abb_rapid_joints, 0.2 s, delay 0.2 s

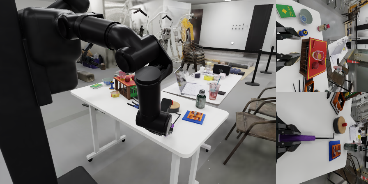R joints -8 -81 79 -92 -72 -29 -6, 320 -447 34, 74 18 -65, 24 -97 0, 20. L joints -43 97 -80 -141 83 1 36, 396 286 251, 81 -16 -57, -19 -98 0, 41. Camera -326 -869 542, 66 66 -36, 70 -71 0
T_ROB_R: MoveAbsJ [-8.1,-81.0,78.7,-92.4,-71.9,-29.2,-6.3], vmax, fine, tool0;
T_ROB_R: g_MoveTo 20.0;
T_ROB_L: MoveAbsJ [-42.8,97.0,-79.9,-140.9,83.4,1.1,36.2], vmax, fine, tool0;
T_ROB_L: g_MoveTo 41.3;

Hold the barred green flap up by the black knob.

T_ROB_R: MoveAbsJ [-7.9,-79.1,78.8,-90.0,-71.7,-29.7,-5.7], vmax, fine, tool0;
T_ROB_R: g_MoveTo 0.0;
T_ROB_L: g_MoveTo 41.8;
